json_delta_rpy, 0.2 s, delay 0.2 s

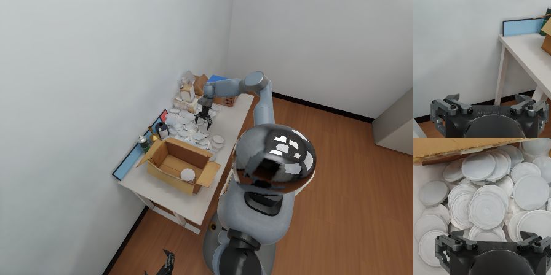R 440 -494 98, 6 38 -92, 98 -21 -2, 103. L 306 318 113, 78 -23 -57, -28 -96 1, 103. Camera 78 240 1071, 24 -55 -80, -92 -40 0

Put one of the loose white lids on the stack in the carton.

{"right": {"position": {"x": 0.1, "y": 0.9, "z": 0.3}}}
